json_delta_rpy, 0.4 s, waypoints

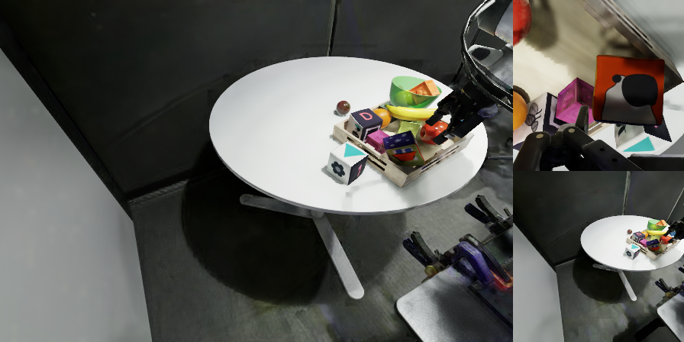R 449 -66 129, 25 40 -88, -74 66 9, 88. Camera 148 550 571, 65 -25 -71, -43 -90 -8

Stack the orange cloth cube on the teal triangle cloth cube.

{"arm": {"position": {"x": 11.6, "y": 3.2, "z": -2.3}, "rotation": {"roll": 0.9, "pitch": -1.6, "yaw": 1.0}}}
